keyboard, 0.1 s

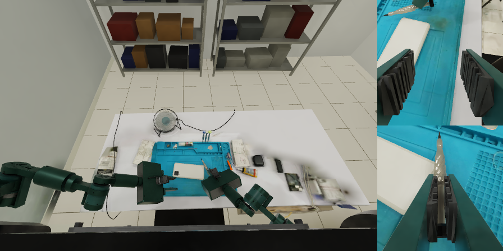R 103 795 244, -29 71 64, 92 1 40, 7. L -72 717 167, 69 71 12, 17 -1 -98, 40. Base. Camera 847, 0 83 56, 100 1 0

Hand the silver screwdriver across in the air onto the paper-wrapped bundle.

R> a14 r1 s3 q4 x6 L> x1
